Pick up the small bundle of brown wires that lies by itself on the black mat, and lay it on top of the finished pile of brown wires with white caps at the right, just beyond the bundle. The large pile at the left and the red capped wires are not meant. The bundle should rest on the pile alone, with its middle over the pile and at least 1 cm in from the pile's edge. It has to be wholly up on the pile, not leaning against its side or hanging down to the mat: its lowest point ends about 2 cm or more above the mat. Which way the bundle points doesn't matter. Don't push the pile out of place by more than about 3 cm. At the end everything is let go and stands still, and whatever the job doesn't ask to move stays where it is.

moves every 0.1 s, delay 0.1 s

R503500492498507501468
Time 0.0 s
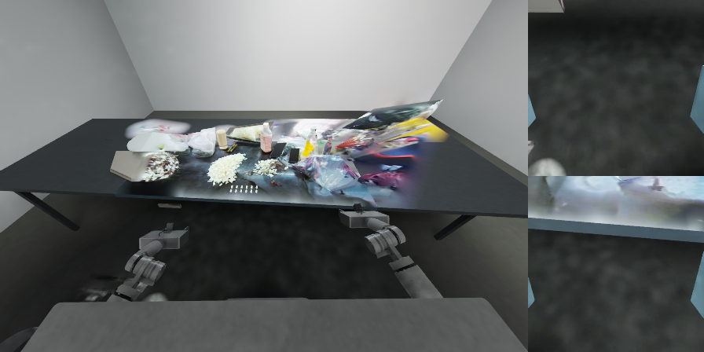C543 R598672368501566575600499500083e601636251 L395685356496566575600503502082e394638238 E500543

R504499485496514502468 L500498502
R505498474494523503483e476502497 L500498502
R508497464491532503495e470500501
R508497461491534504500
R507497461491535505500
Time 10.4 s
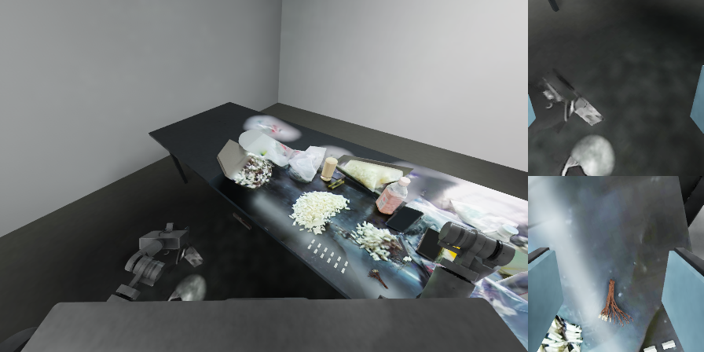C543 R624666281505600492411501454051e583635258 L395685356496566575600504502082e394638238 E500543

B509499508
hold
hold
hold
hold
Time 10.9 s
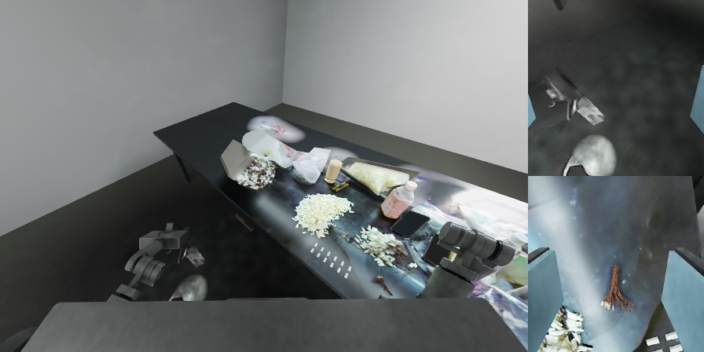C543 R624666281505600492411501454051e583635258 L395685356496566575600504502082e394638238 E500543

R494508510
R488517520
R484532525
R482545527500499500500
R487535516e498504485
R493523506e508505485
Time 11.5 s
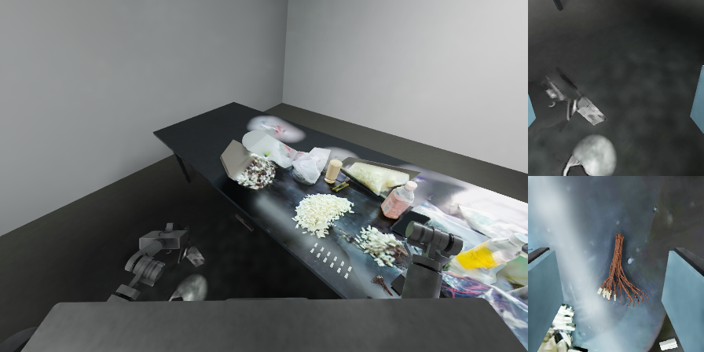C543 R617681293505600493411501454051e576634256 L395685356496566575600504502082e394638238 E500543

R500511502
R500502499
hold
hold
R501505500500499501500
R502509500
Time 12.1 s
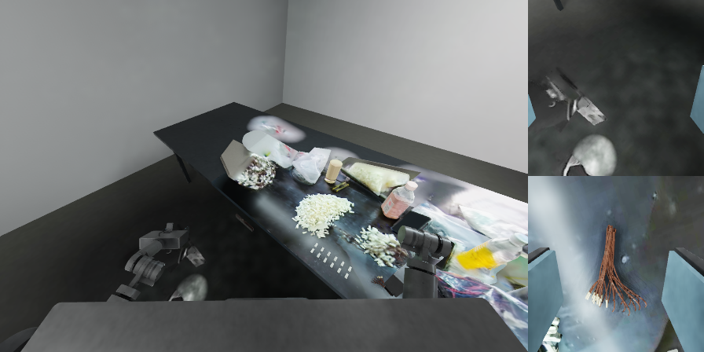C543 R616685294504600493411501454051e577636253 L395685356496566575600504502082e394638238 E500543

R502515499
R501521499500499500500e512505484
R500521498e514505483
R502518497
R501512499
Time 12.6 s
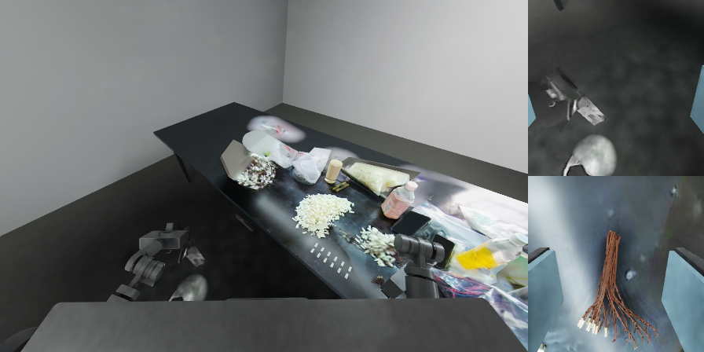C543 R617694294504600493412500453051e582637247 L395685356496566575600504502082e394638238 E500543

R500508499
R500505499e511502492
R500503500e514503491
R502501499500499499494
R501500499500499500494
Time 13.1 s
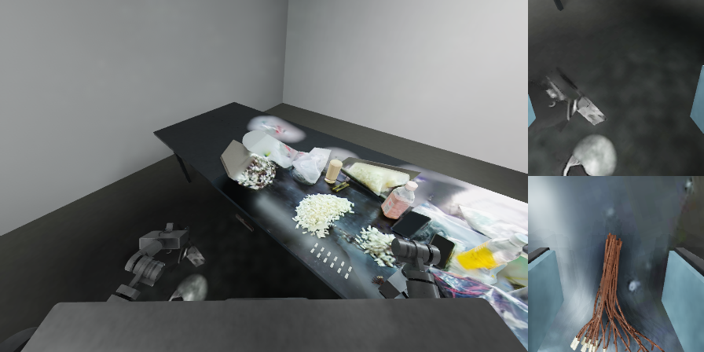C543 R617698294504600493412500453051e585638245 L395685356496566575600504502082e394638238 E500543

R500501500500500500489
R500500500500500500489
R500500500500499500489
R500500500500500500489
R500500500500500500489
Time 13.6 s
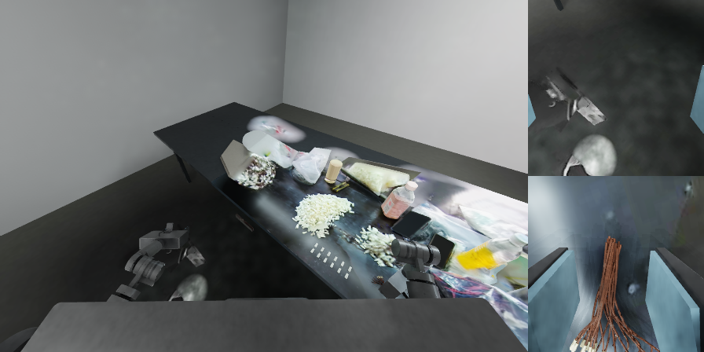C543 R617698293504600493412500453032e585638244 L395685356496566575600504502082e394638238 E500543

R500501500500500500489
R500500499500500500489
R500500500500500500494
R500501500500500500494
R500500500500500500494
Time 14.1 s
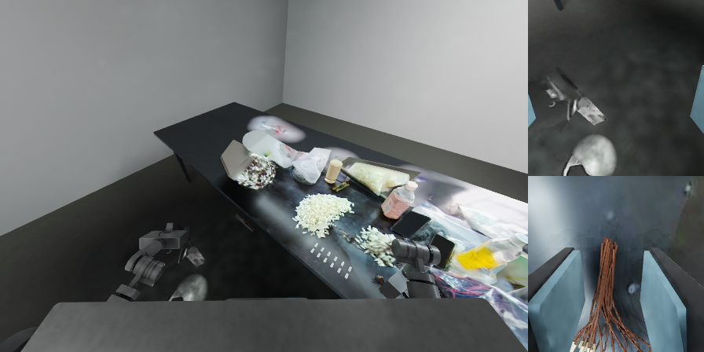C543 R617698293504600493412500453029e585638244 L395685356496566575600504502082e394638238 E500543

R500500500500500500504
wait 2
R500492501500496500500
R501483502500492500500
R506472509500486500500
R510464515500482500500
R517467525501481499500e531496524
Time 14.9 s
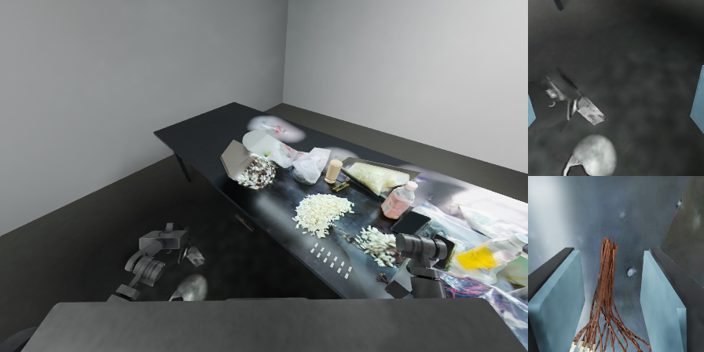C543 R618691294505600492419499441029e588638246 L395685356496566575600504502082e394638238 E500543

R521473532501479499500e535493528
R525480535501479499500
R526485538501480500500
R527491539500480500500
R527495539500480499500
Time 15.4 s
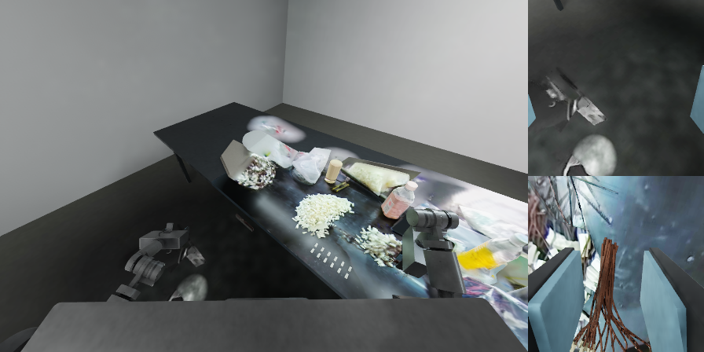C543 R630677313507600496452500412029e605632262 L395685356496566575600504502082e394638238 E500543

R526501538500480499500
R526506538500480499500
R523510532500482499500
R519513527500485500500
R512511516500490500500
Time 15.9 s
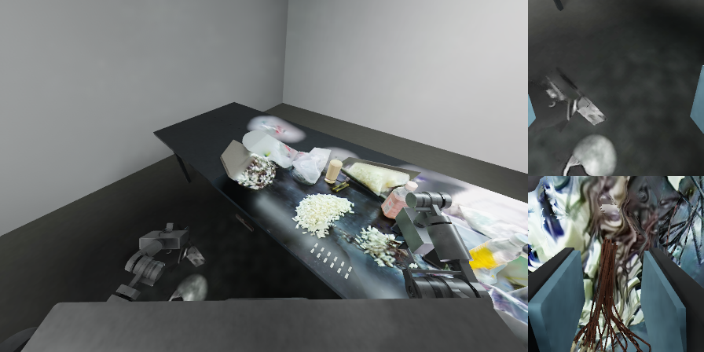C543 R643681333508600499488500401028e617624274 L395685356496566575600504502082e394638238 E500543

R506508508500494500500
R502505503500497500500
hold
hold
hold
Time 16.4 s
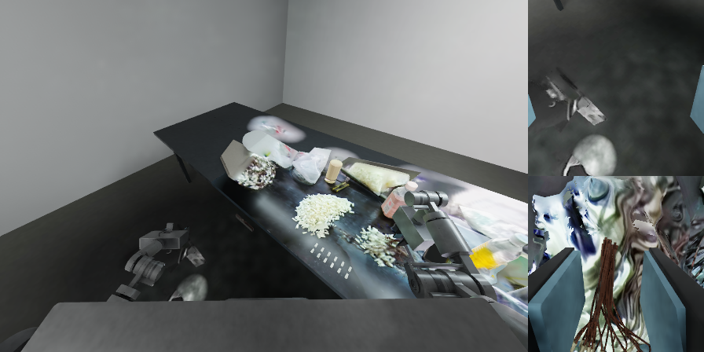C543 R645684336508600500496501400028e619621277 L395685356496566575600504502082e394638238 E500543

hold
R500501501
R500502500
R500503500
R500503500
R500502500
R500503501
R500503500
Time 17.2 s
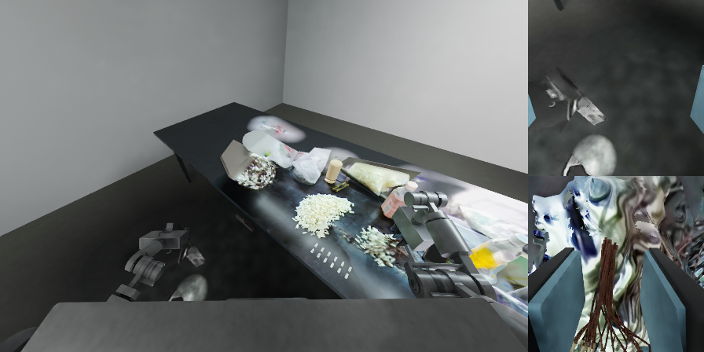C543 R645684337508600501496501400028e619621277 L395685356496566575600504502082e394638238 E500543

R500502500
R500503500
R500503500
R500503500
R500500500
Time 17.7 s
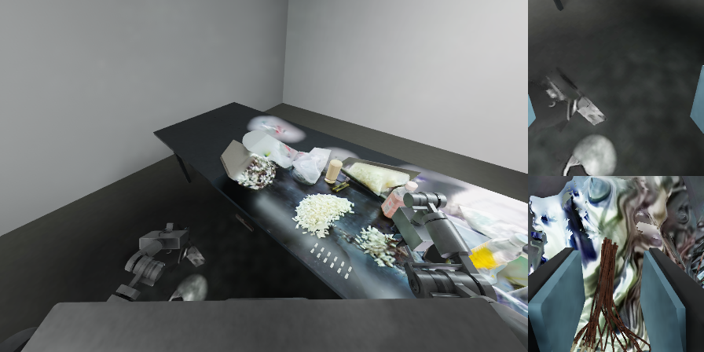C543 R645685337508600501496501400028e619621277 L395685356496566575600504502082e394638238 E500543

R500500500
hold
R500500500
R500499499
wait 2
R500500500500500500518
R500500500500500500518
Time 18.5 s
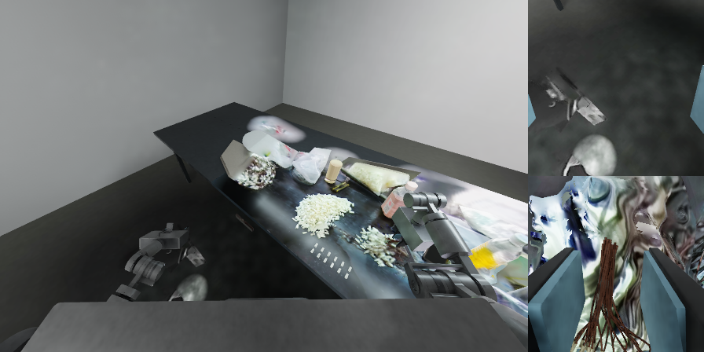C543 R645685337509600501496501400033e619621277 L395685356496566575600504502082e394638238 E500543

R500500500500500500508
hold
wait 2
R500494500
R499487500
R498477501
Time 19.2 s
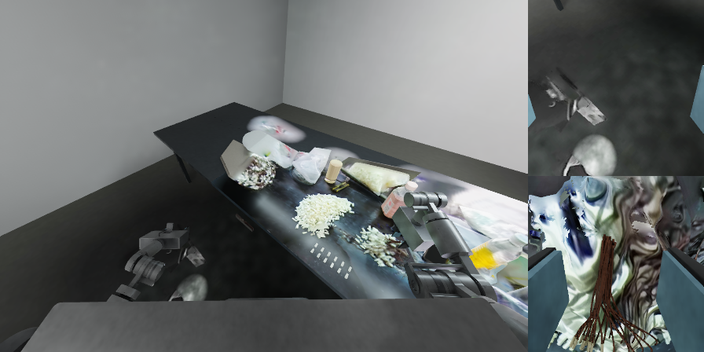C543 R645685336508600500497500400045e619621277 L395685356496566575600504502082e394638238 E500543

R497468501
R497469502
R498473502
R499481501
R499489501
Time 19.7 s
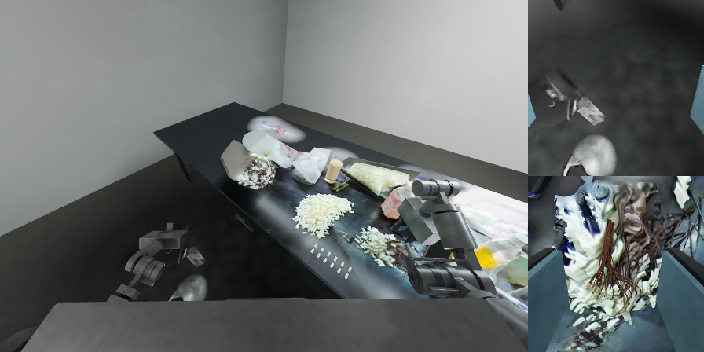C543 R644669336508600500497500400046e620619280 L395685356496566575600504502082e394638238 E500543

R499495501
hold
hold
hold
hold
